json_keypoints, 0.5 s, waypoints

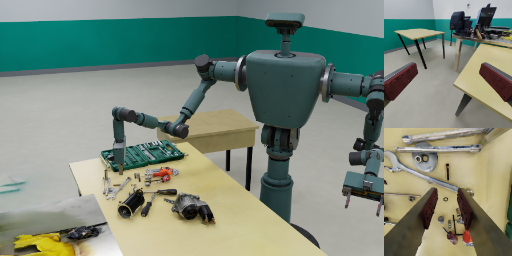R 520 -585 75, 1 0 -100, -82 -57 0, 24. L 514 417 180, 96 -1 -26, -1 -100 0, 86. Base. Camera 1752 473 862, -82 -46 -34, -49 87 0
{"right": {"points": [518.9, -584.7, 194.9, 537.8, -572.5, 75.0, 501.6, -597.8, 74.8]}, "left": {"points": [398.6, 418.0, 211.9, 514.1, 364.2, 180.5, 514.8, 470.2, 180.4]}, "base": [0.0, 0.0, 0.000]}

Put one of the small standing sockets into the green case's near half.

{"right": {"points": [441.4, -578.2, 169.8, 459.4, -565.3, 49.8, 423.2, -590.6, 49.8]}, "left": {"points": [398.7, 417.9, 211.8, 514.2, 364.1, 180.4, 514.9, 470.1, 180.4]}, "base": [0.0, 0.0, -0.004]}
